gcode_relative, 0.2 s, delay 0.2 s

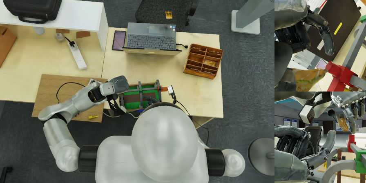R 326 1 232, 35 74 57, 33 47 -82, 55, tips 24 100 131, 18 160 138, 2 107 74, -19 110 78, -39 109 74. L 369 148 206, 30 23 -93, -55 84 3, 27, tips 55 -112 114, 58 -146 129, 28 -105 67, 7 -114 72, -12 -119 68. Camera -21 46 1323, 33 1 -94, 3 -100 0

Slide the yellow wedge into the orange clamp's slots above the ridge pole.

T1 G91 G1 X0.0 Y0.0 Z0.0 A0.0 B0.0 C0.0 S59.9
T2 G91 G1 X-21.7 Y36.4 Z-15.8 A-7.8 B3.6 C8.6 S32.4
